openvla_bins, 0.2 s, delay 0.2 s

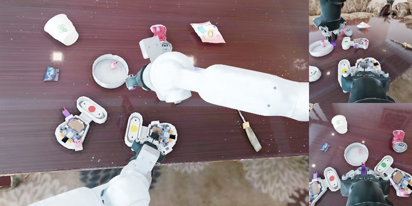R -73 -67 917, -37 -1 93, 90 -27 36, 13. L 6 88 900, 22 -40 89, 90 45 -2, 0. Camera 866, 19 -42 -89

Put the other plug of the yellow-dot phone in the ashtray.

111 117 134 146 117 123 0 128 128 128 128 128 128 0
